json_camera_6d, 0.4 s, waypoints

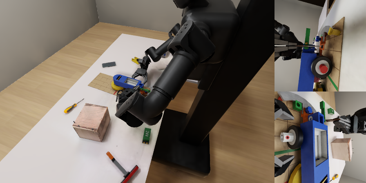R 5 -70 1165, -33 92 -20, -91 -26 31, 91. L 4 -24 998, 43 -42 80, -90 -25 36, 3. Camera 851, 0 -68 -73
{"right": {"position": [0.005, -0.070, 1.165], "rotation": [-0.232, -0.287, -0.929, -0.913, -0.265, 0.310], "gripper": 0.091}, "left": {"position": [0.004, -0.024, 0.998], "rotation": [-0.048, 0.875, 0.481, -0.900, -0.247, 0.359], "gripper": 0.003}}

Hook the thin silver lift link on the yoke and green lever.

{"right": {"position": [-0.002, -0.046, 1.161], "rotation": [-0.235, -0.284, -0.930, -0.913, -0.264, 0.311], "gripper": 0.092}, "left": {"position": [0.004, -0.024, 0.998], "rotation": [-0.047, 0.876, 0.480, -0.900, -0.246, 0.359], "gripper": 0.000}}
